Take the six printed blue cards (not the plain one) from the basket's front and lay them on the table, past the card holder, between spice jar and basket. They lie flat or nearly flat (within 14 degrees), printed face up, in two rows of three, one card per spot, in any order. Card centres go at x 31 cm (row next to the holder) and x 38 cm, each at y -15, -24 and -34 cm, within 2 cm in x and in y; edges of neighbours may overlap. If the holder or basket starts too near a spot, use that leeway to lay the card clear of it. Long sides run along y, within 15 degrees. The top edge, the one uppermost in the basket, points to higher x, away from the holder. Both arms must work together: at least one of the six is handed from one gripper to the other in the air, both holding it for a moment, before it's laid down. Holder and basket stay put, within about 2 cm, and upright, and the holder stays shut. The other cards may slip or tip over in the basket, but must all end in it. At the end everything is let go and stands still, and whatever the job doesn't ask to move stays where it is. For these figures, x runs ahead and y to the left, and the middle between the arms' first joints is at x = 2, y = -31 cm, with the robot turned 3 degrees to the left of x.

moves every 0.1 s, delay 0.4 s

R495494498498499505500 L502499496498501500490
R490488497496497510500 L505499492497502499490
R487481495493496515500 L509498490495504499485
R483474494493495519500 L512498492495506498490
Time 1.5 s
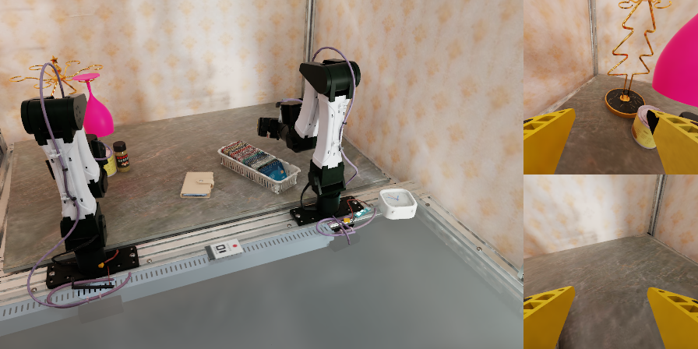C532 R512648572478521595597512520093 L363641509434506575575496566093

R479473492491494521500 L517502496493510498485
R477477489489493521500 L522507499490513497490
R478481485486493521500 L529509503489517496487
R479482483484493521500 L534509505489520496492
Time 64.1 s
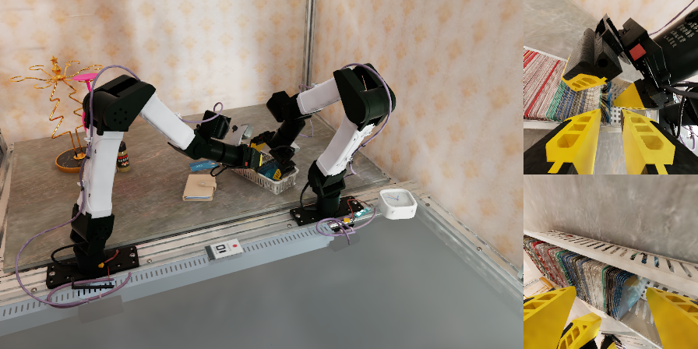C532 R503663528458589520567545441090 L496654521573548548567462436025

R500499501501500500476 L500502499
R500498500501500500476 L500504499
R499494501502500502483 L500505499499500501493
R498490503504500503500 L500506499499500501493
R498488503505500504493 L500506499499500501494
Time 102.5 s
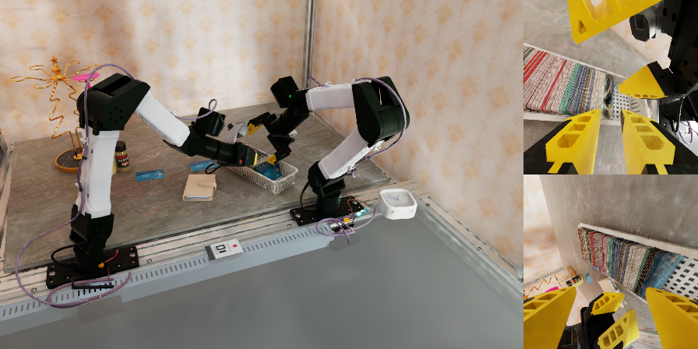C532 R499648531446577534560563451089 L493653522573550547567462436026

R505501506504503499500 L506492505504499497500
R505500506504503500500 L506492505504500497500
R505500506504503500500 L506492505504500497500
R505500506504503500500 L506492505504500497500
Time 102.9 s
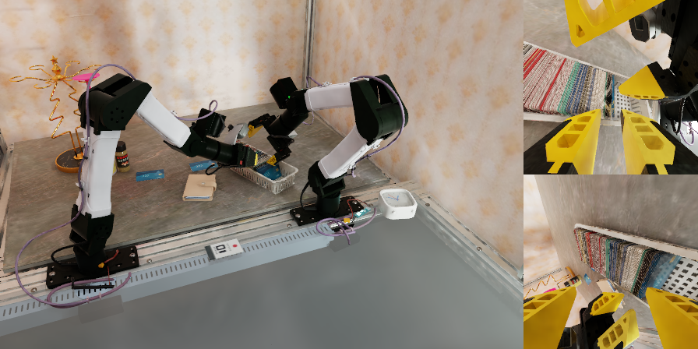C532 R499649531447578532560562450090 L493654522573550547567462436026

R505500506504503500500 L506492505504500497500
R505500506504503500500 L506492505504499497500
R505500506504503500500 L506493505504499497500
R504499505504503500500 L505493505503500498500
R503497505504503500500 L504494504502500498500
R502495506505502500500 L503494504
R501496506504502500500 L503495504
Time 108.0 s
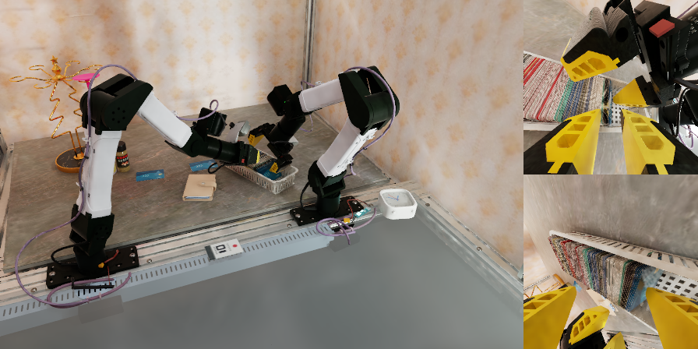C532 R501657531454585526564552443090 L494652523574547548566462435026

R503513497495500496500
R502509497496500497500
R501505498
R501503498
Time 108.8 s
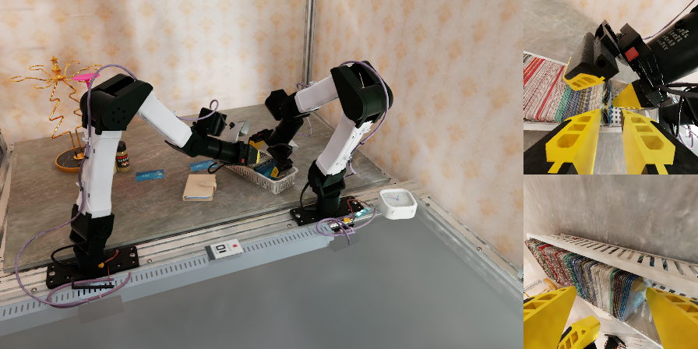C532 R501662530457588521566546440090 L494652523574547548566462435026

R501503498
R501503498
R501503498
R501503498
R501503498
R502503499
R502503499
R501503498
R501503498
R500501499500500500490 L501503498
R499498501501500501490 L503506497499501501500
R499494501503500502492 L503508496499501501493
R498489503505500503500 L503509495498501501493
R497486504506500504500 L503510495498501502494
R497486504505500503500 L503511495
R497489504504500503493 L502511496
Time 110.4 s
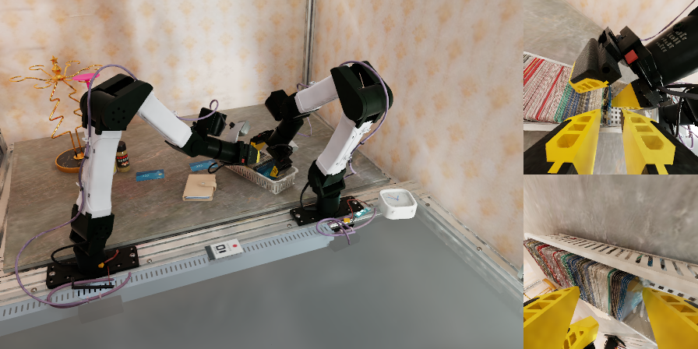C532 R501662530458588521566546440080 L495652523574547548566462435025

R497489504504500503494 L502511497
R497488504505500503493 L501511497
R496486505506500504495 L501511497
R496486505505500504493 L501511497
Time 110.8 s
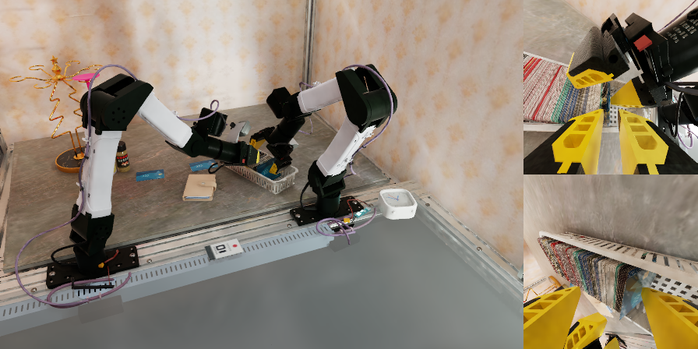C532 R501659530455586524564550442077 L495652523575547547565462435019

R496487505505500503495 L501511497
R497492504503500502495 L501510497
R497496504 L500507498
R497497504 L500505499499500501482
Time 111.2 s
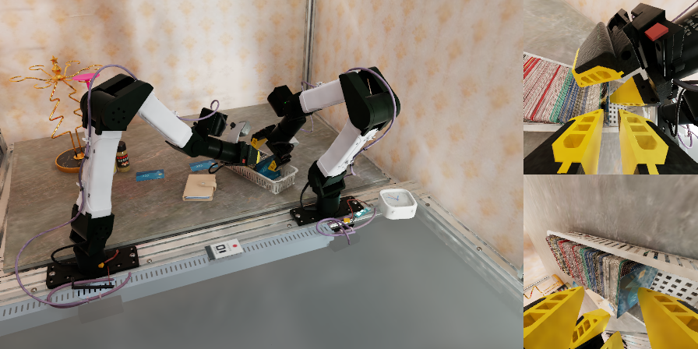C532 R501657530454584527563553444068 L495652523575547547565462435019

R497497504 L499504500499500501482
R497496504 L500504499499500500495
R497496504 L501502498
R497496504 L501502498
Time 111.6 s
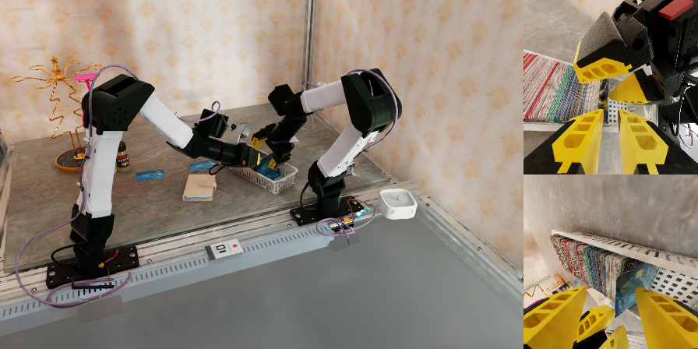C532 R501656530453584528563554444062 L495653522574548547565462435012

R497496504 L501502498
R497496504502500501495 L501502498
R497496504502500501495 L501502498
R496496505 L501502498
R496495505 L501502498
R496495505 L501502498
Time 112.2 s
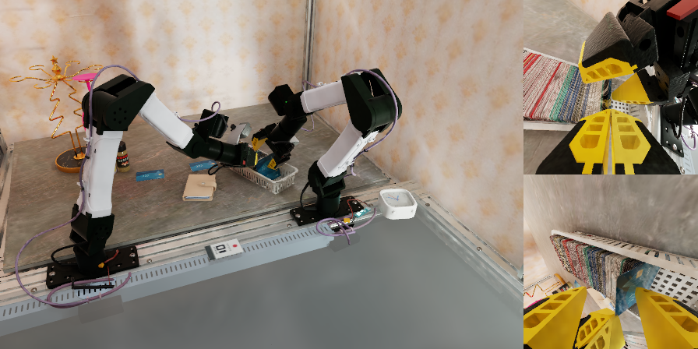C532 R501656530453584528563554444061 L495654523574548548567462436000

R496495505 L501502498
R497497503501500501500 L501502498
R498499500499500500500 L501502498
R500500498 L500502498
R500501497498500499500 L500502498
R501502496497500499514 L500502498
R502503494496500498514 L500502498
R502503494496500498508
R502503494496500498500
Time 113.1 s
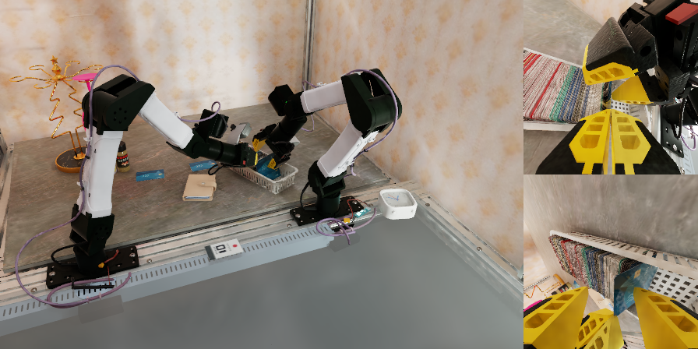C532 R501656530454584527563553444058 L495654523574548548567462436000

R503503494496500498500
R502503494496499498500
R502503494496499498500
R502503494496499498500
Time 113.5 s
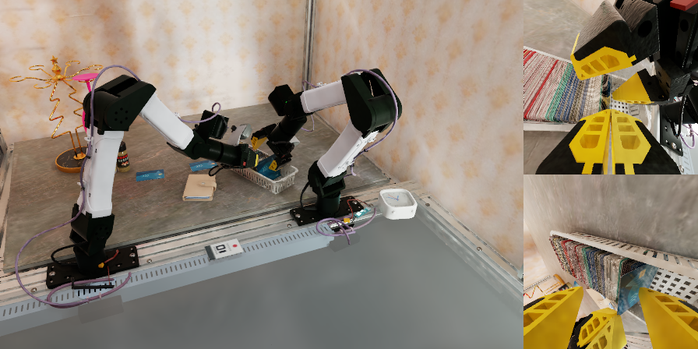C532 R501656530454584528563553444071 L496654522574548546566461435000

R502503494496499498500
R502503494496499498500
R502503494496500498500
R502502495497500498500
R501500497
R500499498 L499498501
L500498501
L500498501
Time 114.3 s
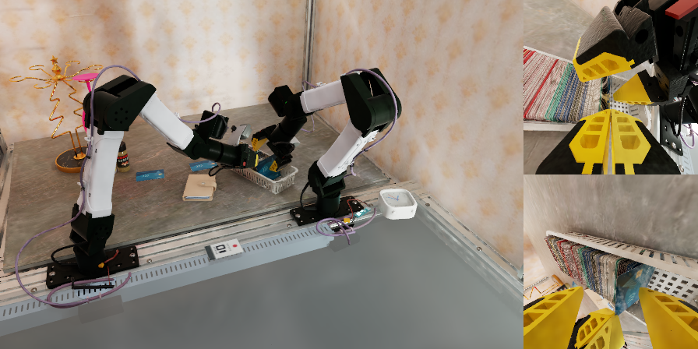C532 R502657529455585526564551442071 L495655522574548546566461435000

L500498501
L500498501
L500498501
L500498501
L500498501
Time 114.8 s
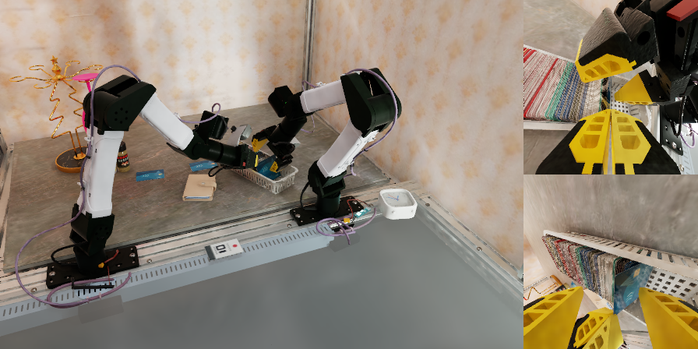C532 R502658529455586525564551442071 L495655522574548546566461435000

L499498501
L500498501
L500498501
L500498501
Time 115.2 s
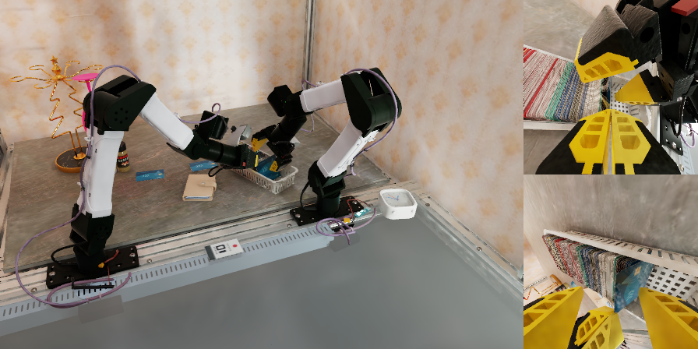C532 R502657529455586525564550442071 L495655522574548546566461435000

R499494501503500502519 L500499500
R498489502505500503519 L500500500
R497484503507500505510
R498480503509500506500
R498481503508500505500 L498489503
